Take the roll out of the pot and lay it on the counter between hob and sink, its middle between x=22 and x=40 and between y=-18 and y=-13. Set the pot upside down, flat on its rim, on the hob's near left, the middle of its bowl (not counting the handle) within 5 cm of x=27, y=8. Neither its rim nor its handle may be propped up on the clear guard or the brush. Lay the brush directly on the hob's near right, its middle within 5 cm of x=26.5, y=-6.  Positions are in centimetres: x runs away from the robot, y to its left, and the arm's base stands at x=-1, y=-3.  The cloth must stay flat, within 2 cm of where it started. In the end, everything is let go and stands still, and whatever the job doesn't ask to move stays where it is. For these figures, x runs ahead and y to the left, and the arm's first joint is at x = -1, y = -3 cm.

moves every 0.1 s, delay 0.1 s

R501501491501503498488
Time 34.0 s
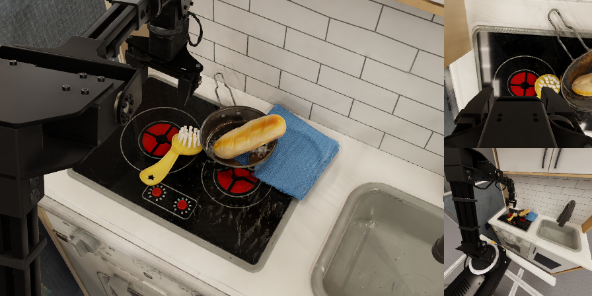C555 R486632364490599491410495544056

R501505480501505496488
R501506473501507496493
R502507473501507495500
R502506477501506495500
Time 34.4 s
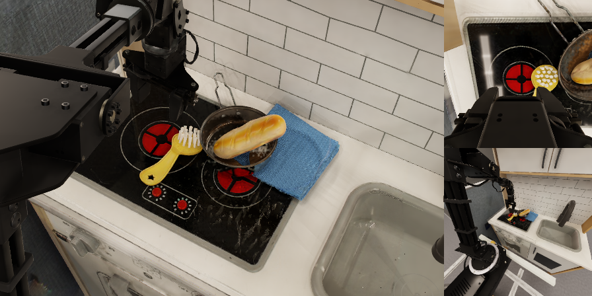C555 R485634358493600496414496551045

R501506481501504497500
R501507484500503497500
R502507487500503497500
R501506489
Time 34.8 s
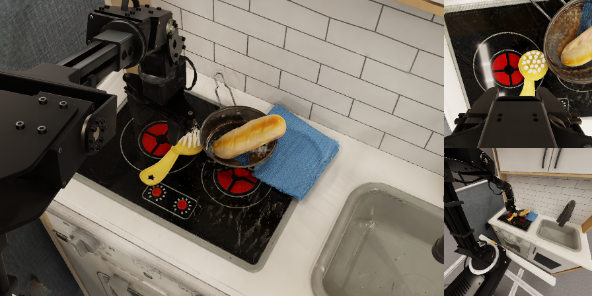C555 R486636351496600499418498557045

R501506490499501498500
R502506490499502498500
R501506490
R501506490499501498500
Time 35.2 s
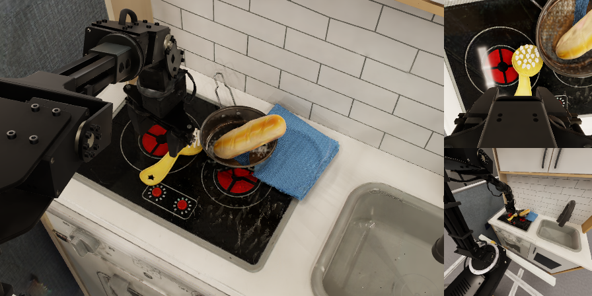C555 R486638349498600500420498560045

R501505492
R500503494
R501502496
R501502497
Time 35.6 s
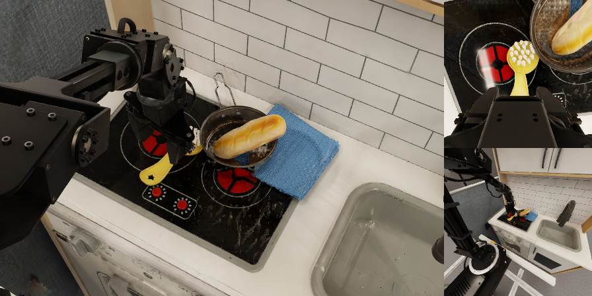C555 R487638347499600501421498561045

R500503496
R500503496
R500502498
hold
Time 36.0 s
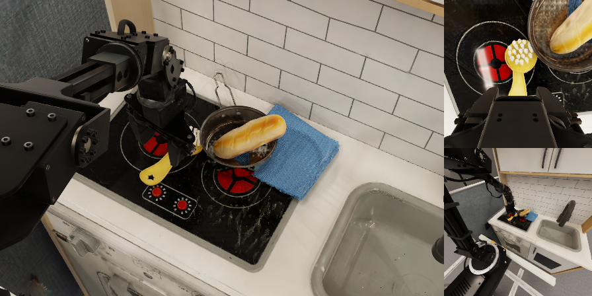C555 R487639347499600500421499561045

hold
R500504499
R499507499
R499508500
R500508499
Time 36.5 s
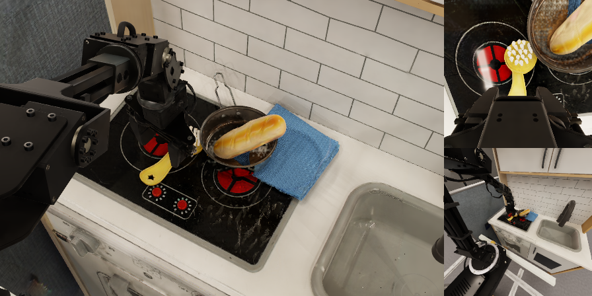C555 R487639347500600501421499561045

R500510499
R499510499
R499510498
R499508499
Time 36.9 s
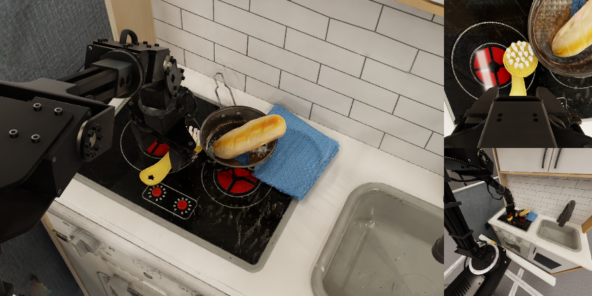C555 R487642347500600501421499561045

R500508499
R500509500
R499510498
R499510499
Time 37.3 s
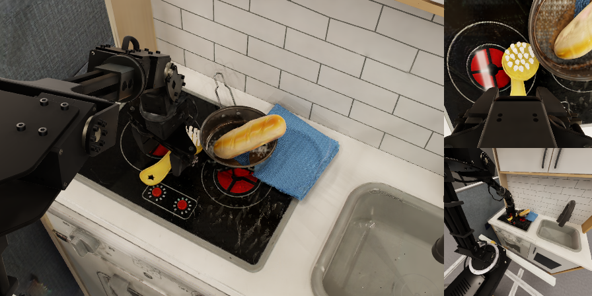C555 R487645347500600502421499561045

R499510499
R499510499
R499510498
R500500500
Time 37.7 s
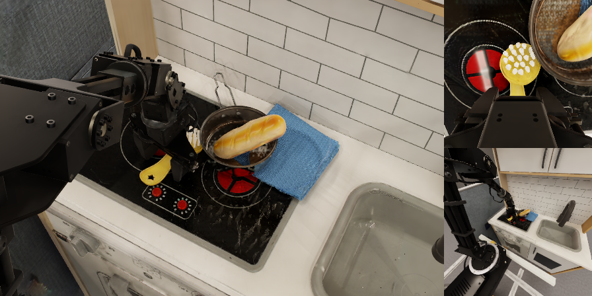C555 R487647347500600501421499561045

R500500500500500500500
R499501499
hold
R500501500500500500460
R500501500500500500460
R499501500500500500470
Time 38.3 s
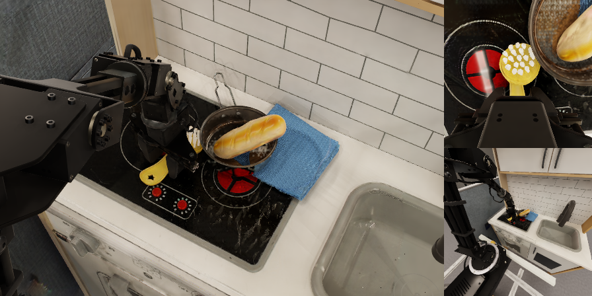C555 R487647347500600502421499561027

R500501499500500500478
R500501500500500500478
R500501500500500500478
R486497499499500500490
R472493499498500501490
R472477496
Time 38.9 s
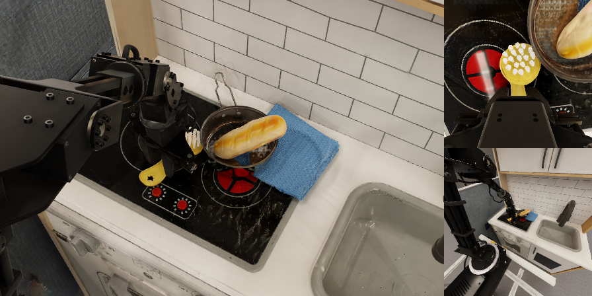C555 R485647346500600501423499563023

R477462495
R497466493502507499490
R511479490502514499490
R522488484501517500490
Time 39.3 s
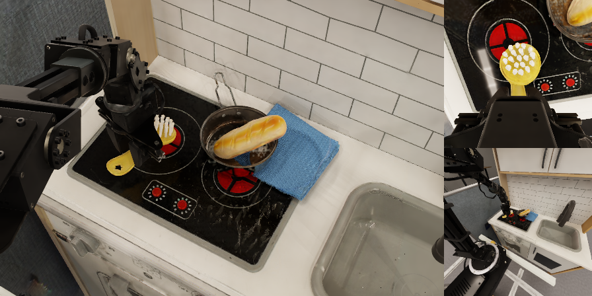C555 R479637344500600500425500567023

R529490481501519500490
R533494480500520500490
R534497480500520500490
R533502479500520500490
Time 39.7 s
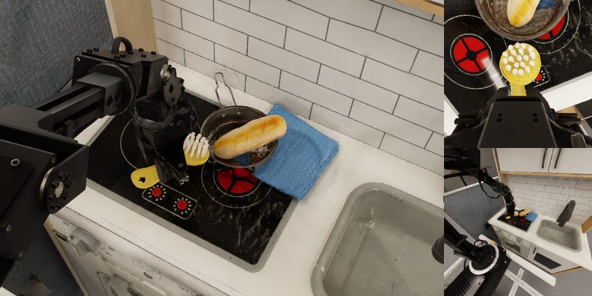C555 R489636336499600500444500583023

R533505479501520500490
R521502488501512500490
R518504489501512500490
R519508489501515500490
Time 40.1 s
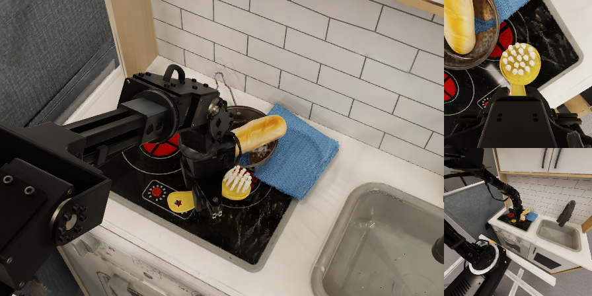C555 R499638329499600499463500593023

R515506490500512500490
R510509494500506500490
R506513496
R505513495499502501490
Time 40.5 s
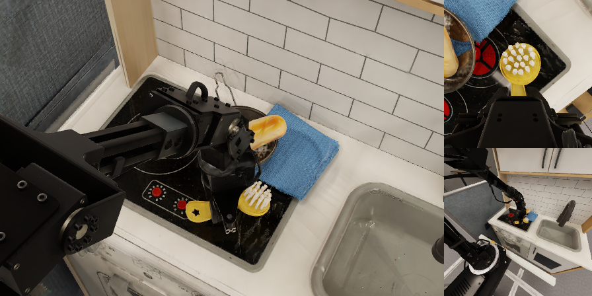C555 R504640326500600501475499597023

R505510496
R504508497
R504507498500501500490
R504508497
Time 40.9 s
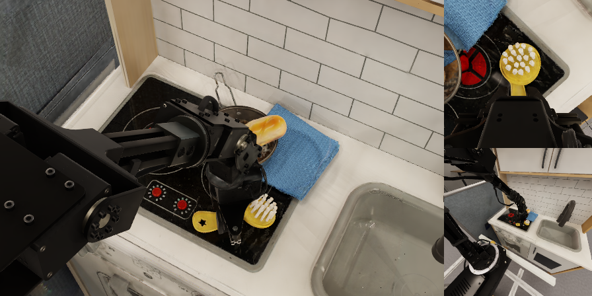C555 R506644325500600501478499597023

R503507498500501500490
R503507498
R502504499
R501502499
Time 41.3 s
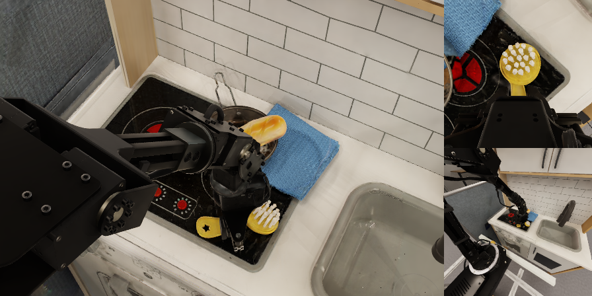C555 R507647324500600501479499598023

hold
hold
R501500499500500500528
R501500499500500500528
R501500500500500500522
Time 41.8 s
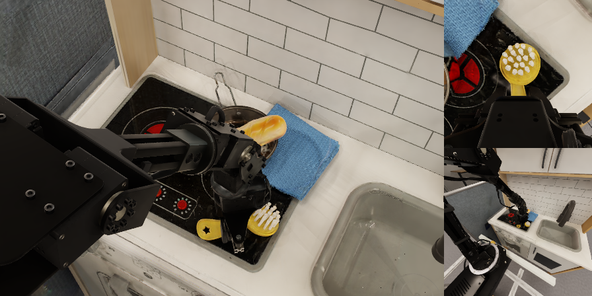C555 R507647324500600501480499598036

R501500500500500500505
hold
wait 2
R500484502
R500468504
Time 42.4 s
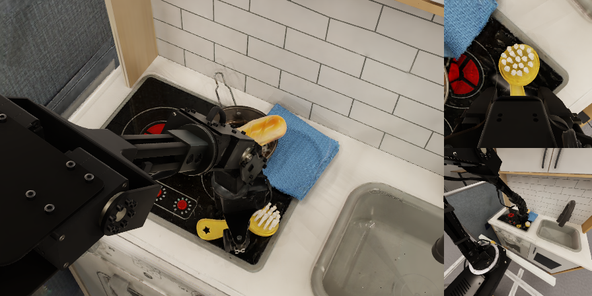C555 R507647323499600500480500598049

R502460517502502494500
R504457532504504486500
R501469538504503485500
R498482538504501486500
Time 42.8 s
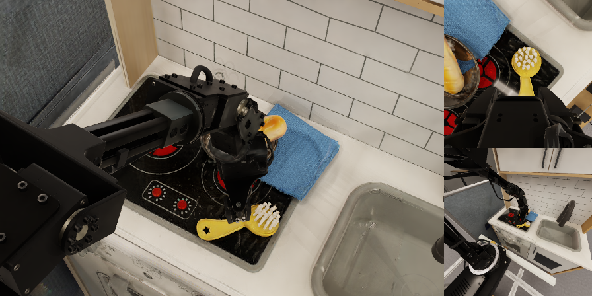C555 R508634329509600500485501599049

R497490532503501489500
R496496519501500494500
R497500516500501495500
R499501517500502494500
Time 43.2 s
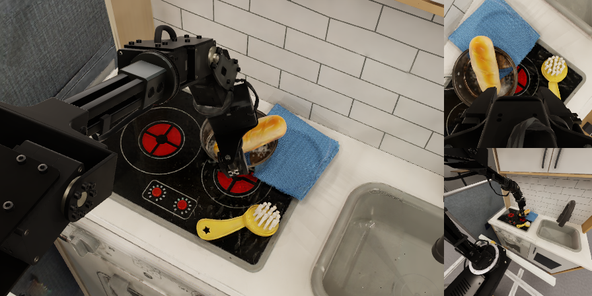C555 R509630339522597504488499599049

R499502516500501495500
R498502513501501496500
R498501512501501496500
R498500511501501496500
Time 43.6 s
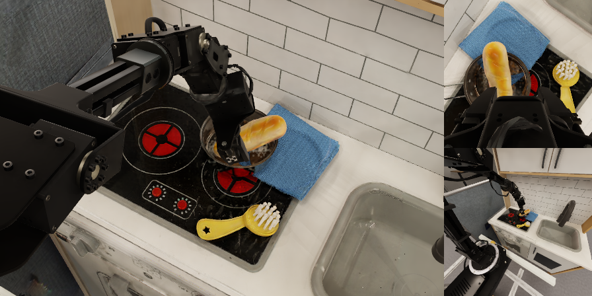C555 R509631344529596503490500600049

R499500510501501497500
R498500510501500497500
R499500510501501497500
R498500508
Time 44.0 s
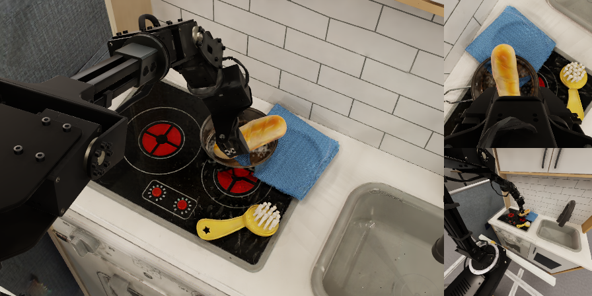C555 R510632347533594503491499600049

R498499505
R499498503
R499498503
R499497503
R499497503
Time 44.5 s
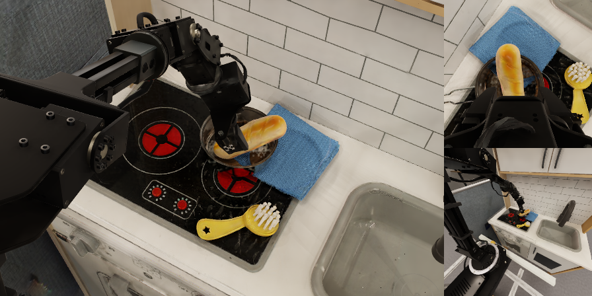C555 R509632348533594504491499600049

R499498501
hold
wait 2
R503508500
R506514501
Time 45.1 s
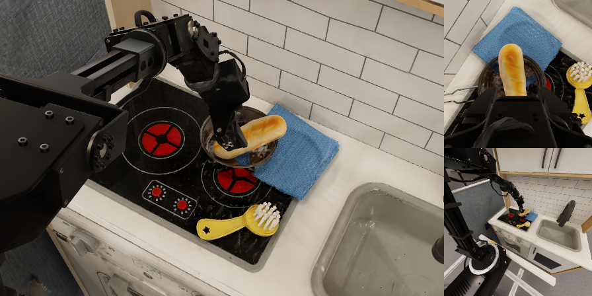C555 R509632349534594504492499600049

R506516500
R504511499
R504508499
R505509499
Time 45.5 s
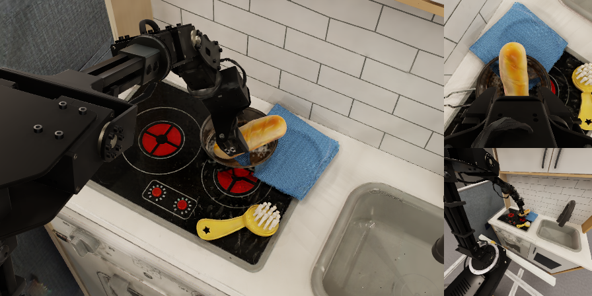C555 R510636350534594504490499600049

R506510499
R505509499
R505509499
R505509498
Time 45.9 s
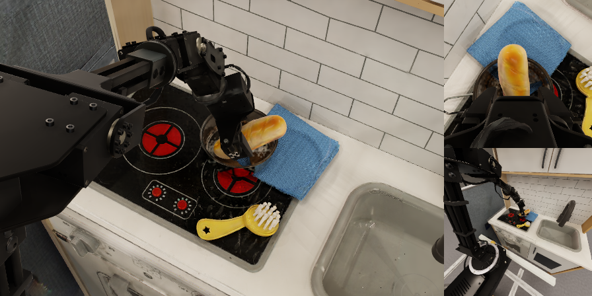C555 R511639350534594504490499600049

R504508498
R503505498
R503503498
R502502498
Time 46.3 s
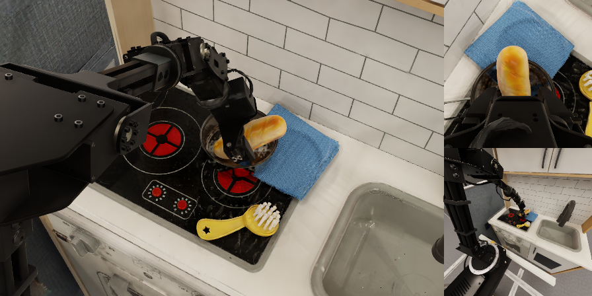C555 R512641350534594504491499600049

R502501499
R502502499
R502502498
R501501499
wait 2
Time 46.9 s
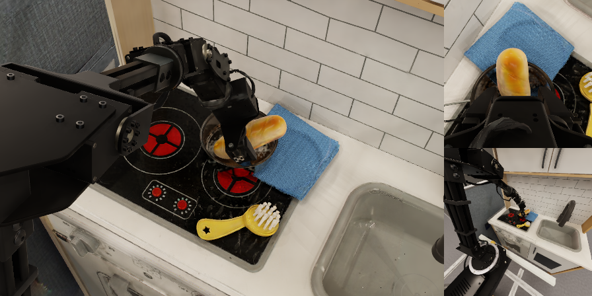C555 R512641350534594504491499600049

R500501499500500499471
R500501500500500499471
R500500500500500500483
R500500500500500500489
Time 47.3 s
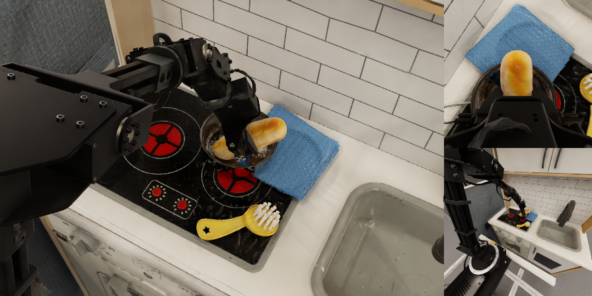C555 R513641350535594505491498600032

R499500500500499500490
R500500500500500500490
R501485500
R502470500
R506457494
R511447491
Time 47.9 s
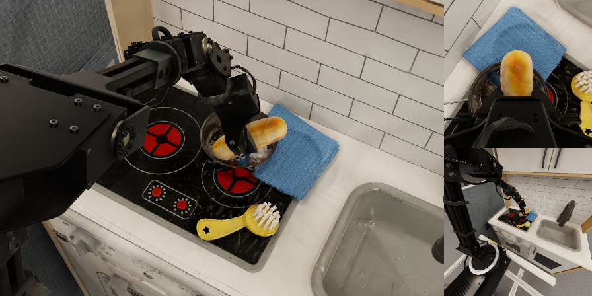C555 R513636349535594502491502600031

R511463487501494502490
R509482487499487505490
R509495483496485506490
R509499480496485506490
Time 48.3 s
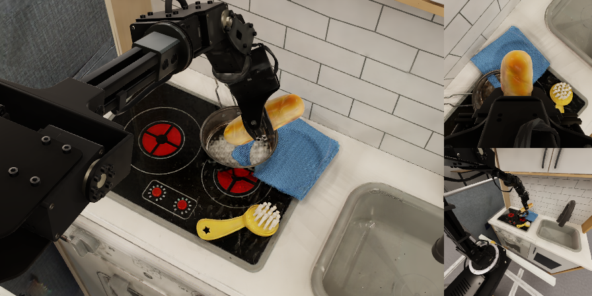C555 R517624345531595506476502597031

R509503476496486506490
R510505474496486506490
R511506473497486506490
R511506473497486506490
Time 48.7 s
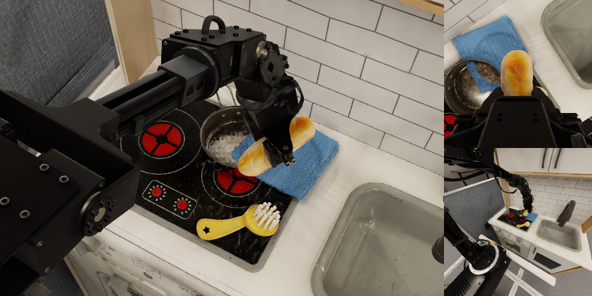C555 R520627337521598504453506588031

R511506473496486507490
R511506473496486507490
R510506473496486506490
R509507473496486506490
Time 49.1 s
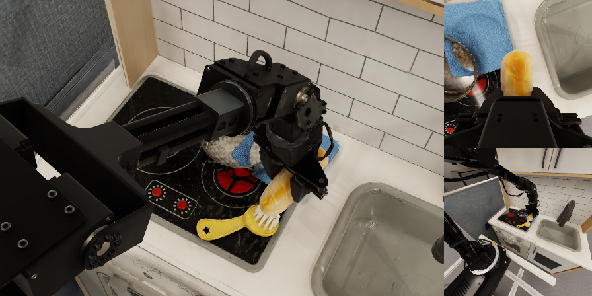C555 R524629328513599503432506573031

R507508475495486507490
R506508478494486508490
R505512480495487507490
R506517481496488506490
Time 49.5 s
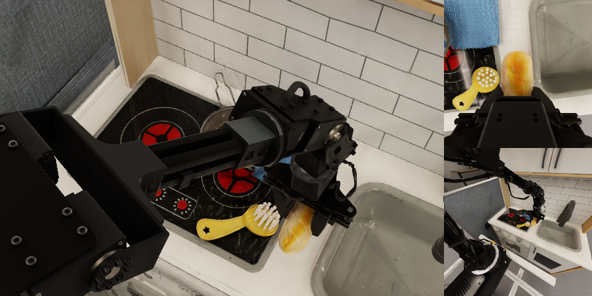C555 R527632319505600498417505555031

R504519486498494504490
R501520491
R500518495
R499515496
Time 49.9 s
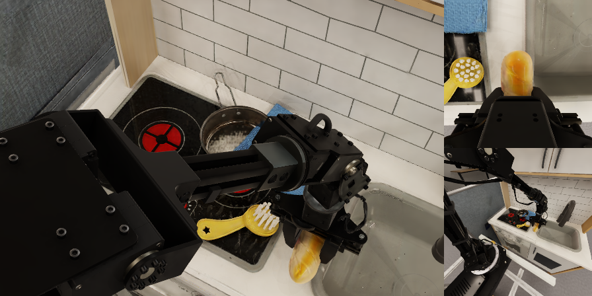C555 R529639314501600495413504549031

R499512497
R499510497
R499509497
R499508498
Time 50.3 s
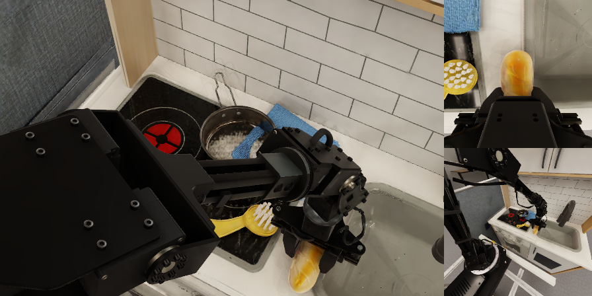C555 R529644314501600495413504549031

R499508498
R499508497
R499505498
R498503498
